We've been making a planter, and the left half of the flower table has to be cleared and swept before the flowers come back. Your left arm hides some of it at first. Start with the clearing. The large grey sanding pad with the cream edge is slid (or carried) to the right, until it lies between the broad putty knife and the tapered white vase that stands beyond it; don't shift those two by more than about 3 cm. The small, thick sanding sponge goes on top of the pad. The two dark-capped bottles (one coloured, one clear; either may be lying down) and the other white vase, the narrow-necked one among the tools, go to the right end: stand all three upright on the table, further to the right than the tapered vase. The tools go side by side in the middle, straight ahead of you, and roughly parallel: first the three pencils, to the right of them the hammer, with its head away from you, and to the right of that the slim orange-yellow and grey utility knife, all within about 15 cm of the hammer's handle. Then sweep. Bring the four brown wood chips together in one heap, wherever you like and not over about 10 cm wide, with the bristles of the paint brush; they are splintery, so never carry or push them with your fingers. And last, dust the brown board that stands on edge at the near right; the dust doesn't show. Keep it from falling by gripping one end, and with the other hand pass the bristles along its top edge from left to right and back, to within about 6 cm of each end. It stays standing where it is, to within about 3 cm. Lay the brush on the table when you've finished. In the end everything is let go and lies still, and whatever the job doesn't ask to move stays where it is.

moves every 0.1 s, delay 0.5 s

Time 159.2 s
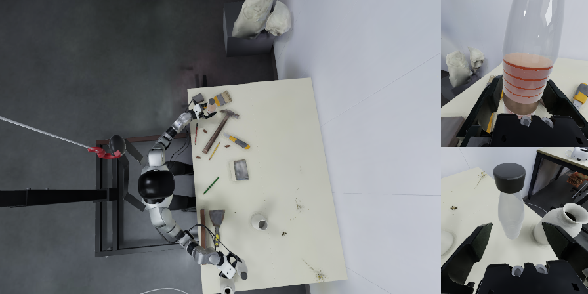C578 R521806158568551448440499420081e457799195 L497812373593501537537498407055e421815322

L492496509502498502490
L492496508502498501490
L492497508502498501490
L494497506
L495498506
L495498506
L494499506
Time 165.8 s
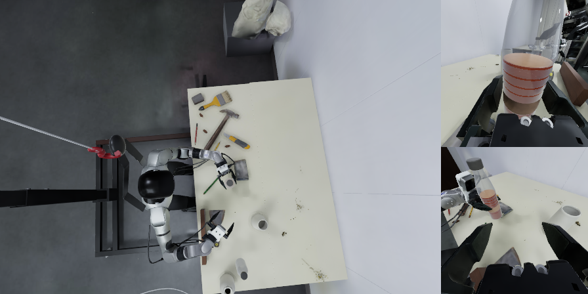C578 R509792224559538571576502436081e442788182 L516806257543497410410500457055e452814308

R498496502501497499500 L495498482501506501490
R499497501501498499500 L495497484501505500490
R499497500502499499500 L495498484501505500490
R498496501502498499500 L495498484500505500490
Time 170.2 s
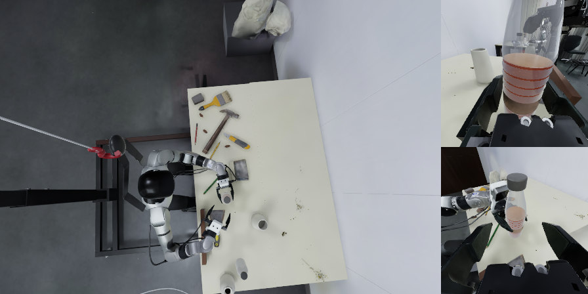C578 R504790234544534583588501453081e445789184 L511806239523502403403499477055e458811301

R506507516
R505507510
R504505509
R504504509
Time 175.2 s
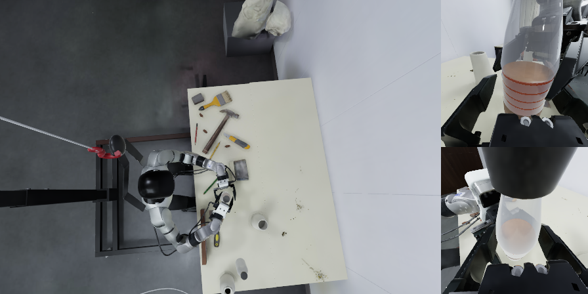C578 R511799250542536584589502455054e456795191 L511804238522500402402501478080e457811301

R510498490500506499490 L492505538
R512498487500507499490 L491504538
R516498481499511499490 L494504538500497503500
R520499476498514500490 L497504541501494503500
R523499472498517500490 L499505544501493504500
R516499480499512500490 L500504530500495503500
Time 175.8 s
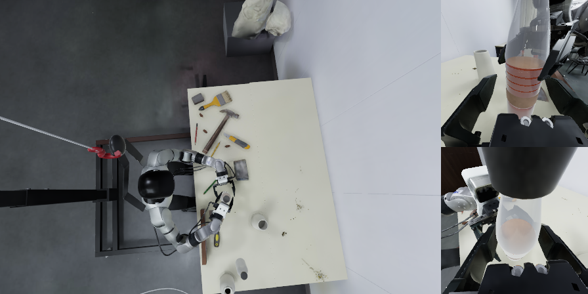C578 R511799250542536583589502454054e456795191 L509805245523501403403501477080e456811304

R515498479499512500490 L501504530501493504500
R517498475498514501490 L501505537502491504500
R521499469498517501490 L501506545503489505500
R515498477499512500490 L501504531502492504500
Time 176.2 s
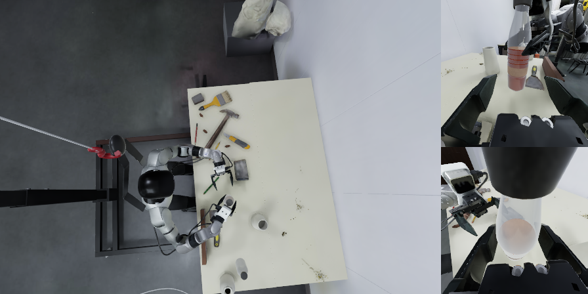C578 R516799245552536578583501444054e455794191 L508805258526502404404501474080e451812312

R514496477499511499490 L501503531502491504500
R516496474499513499490 L501504538503489504500
R519497467498517499490 L501505547504486505500
R514496476498513499490 L501503533502490504500
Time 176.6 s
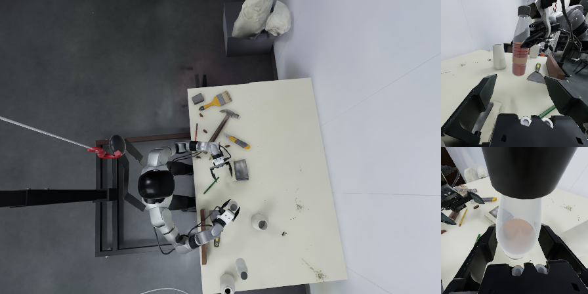C578 R521799238562538569574501433054e455794190 L508805269534504406406500466080e447812317

R513495477498512499490 L500502533502490504500
R514496473498514499490 L499503539503488505500
R516496467499517499490 L498503548504485506500
R511496476499512499490 L499502534502490504500
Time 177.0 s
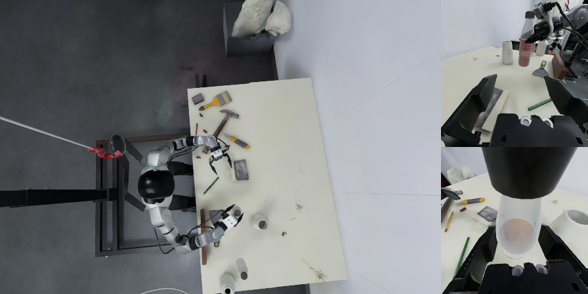C578 R526799231570540559564501423054e455794190 L508805280543508410410499457080e443811322

R511496476499512499490 L498501534502489504500
R512495473498514499490 L497501540503487505500
R515495467498517499490 L495501548505485506500
R515496465498519499490 L495499548505484506500
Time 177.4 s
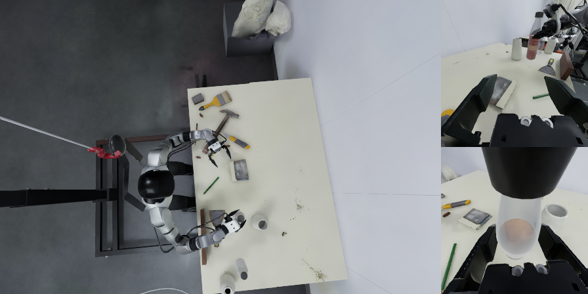C578 R530799223578541548552500415054e456793190 L508805291553512416416499447080e439809326

R515497463499520498490 L494498549505483506500
R512497467499518498490 L494499543504485505500
R513495465499519498490 L494499536503488504500
R515494462499522498490 L494499531503489504500
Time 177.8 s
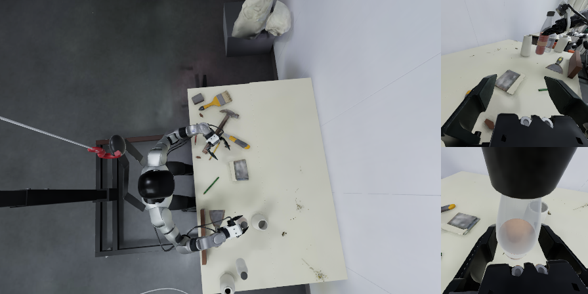C578 R534798214585541533537499407054e457793191 L508804304564517425424499435080e434806330

R515495459499525497490 L496501524502492504500
R514498458498526497490 L497502515501495503500
R512498460498525497490 L498503510500497503500
R511495461498525497490 L498504510500497503500
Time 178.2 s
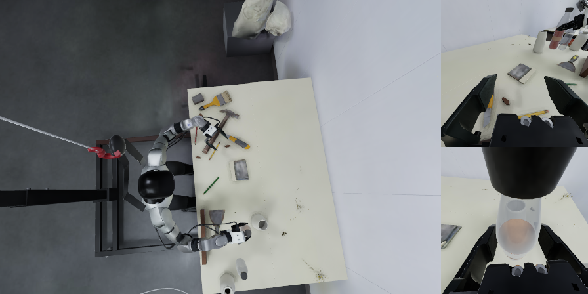C578 R538799206589541517520499402054e458794192 L506803316573523435433500425080e431804333

R508497463498525497490 L498504510500497503500
R505499465498526497490 L498504509501497503500
R503503467498525497490 L498503509501497502500
R501503469498524497490 L497503509501497502500
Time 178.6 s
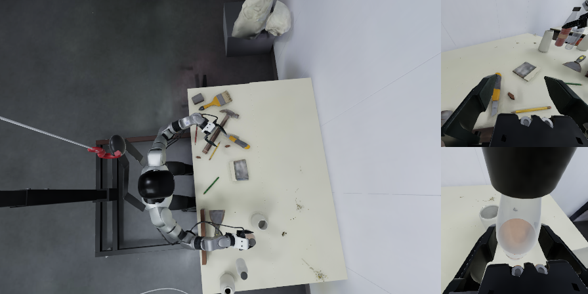C578 R544799192591540489489499401054e462795196 L506802320576525440438500422080e429803334

R500509473497522498490 L497503508501497502500
R499512478497518498490 L497504508501497503500
R499508485496512498490 L498504508500497503500
R500505490496506498490 L498505508500498503500
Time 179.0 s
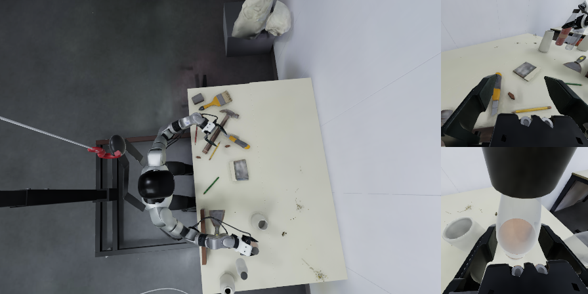C578 R546801183586539467464500407054e465795200 L506802321576525440438500422080e429803334

R501504495496502498490 L498504509500498503500
R501506497496501499490 L498504509501497503500
R501504499496500499490 L497505508501497503500
R501501499496500499490 L497505508501498503500
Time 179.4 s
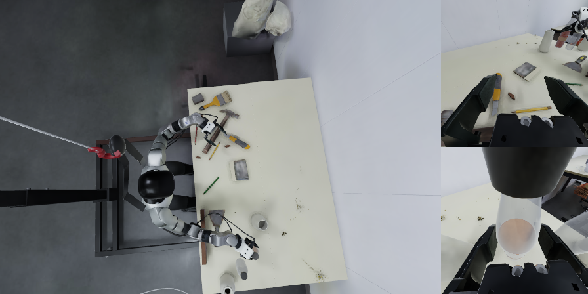C578 R545808175575539447442501419054e467797205 L506802321576525440438500421080e429803334

R501503499496499500490 L497504508501498503500
R501506500496499501490 L498505509501497503500
R500509501496499502490 L498504509501497503500
R499510502496499503490 L498504508501497503500
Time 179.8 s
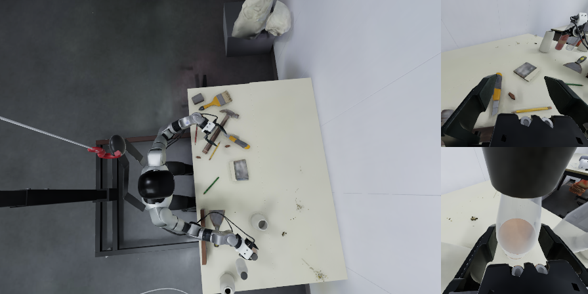C578 R545811174574538444439502421054e467798206 L506802321576524440438500421080e429803334

R499510502497499503490 L498504508500498503500
R498510502497499504490 L498504508501498503500
R498510502497498504490 L498504508501498503500
R498510503497498505490 L498505508501497503500
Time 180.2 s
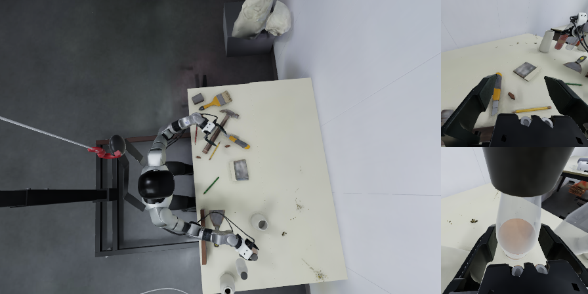C578 R546811173575536444439503421055e467799206 L506802321576525440438500421080e429803334

R498510503497498505528 L497505508501497503500
R498510503497499505528 L497505508501498503500
R498509503497499505523 L497505508500498503500
R499503501497499503506 L498505508500498503500
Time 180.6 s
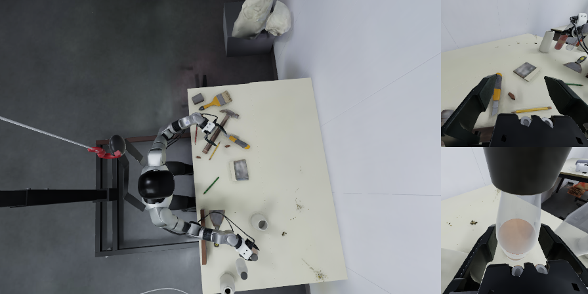C578 R546811173575534443438504421055e467799206 L506802321576524440438500421080e429803334

R499501501497499502500 L498505509501497502500
R500501501497499502500 L498504508501497502500
R500501500496499502500 L498505508501497503500
R500500501496499502500 L497505508500498503500
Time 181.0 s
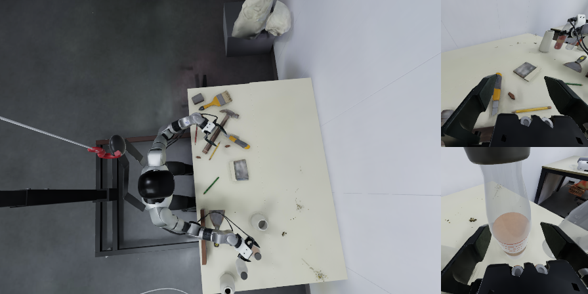C578 R546813173574536444439503421081e467799206 L506802321576525440438500421080e429802334

R500500501496499502500 L497505508500498503500
R500499501496499502500 L498505508500498503500
R500500501496499502500 L498505508501497503500
R500499501496499502500 L498505508501497503500
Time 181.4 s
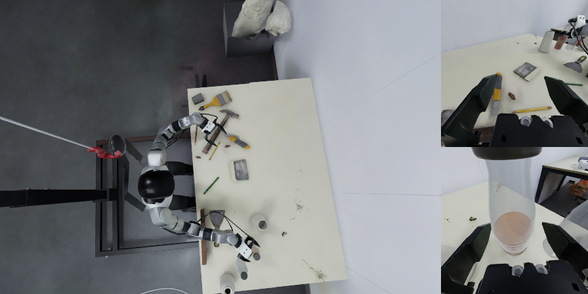C578 R546814173574536444439503421081e467800206 L506802321576524440438500421080e429803334

R500499501496499502500 L498505508501498503500
R500500501497499502500 L497505508500498503500
R500499501497499502500 L497505508500497503500
R500499501496499502500 L498505508501497503500
